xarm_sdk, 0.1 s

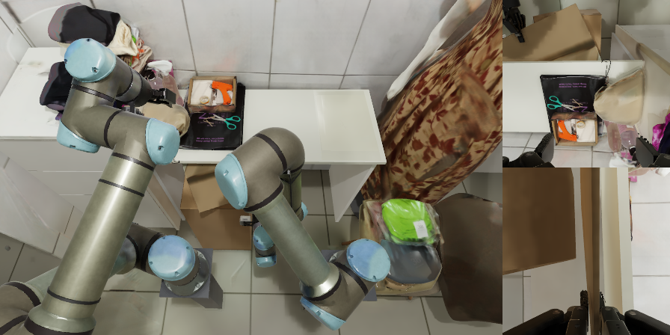R 360 28 -66, 99 9 -5, 6 -5 100, 10. L 368 320 425, 48 -3 -87, 3 100 -1, 88. Camera -199 30 1045, 50 2 -86, 2 -100 -2
right.set_servo_cartesian([359.6, 28.5, -65.9, 92.9, -3.0, 95.3])
right.set_gripper_position(95)
left.set_servo_cartesian([368.1, 319.6, 425.3, -179.1, 29.0, 178.8])
left.set_gripper_position(850)

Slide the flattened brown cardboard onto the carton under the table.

right.set_servo_cartesian([403.2, 38.2, -78.2, 91.2, -1.7, 96.4])
right.set_gripper_position(0)
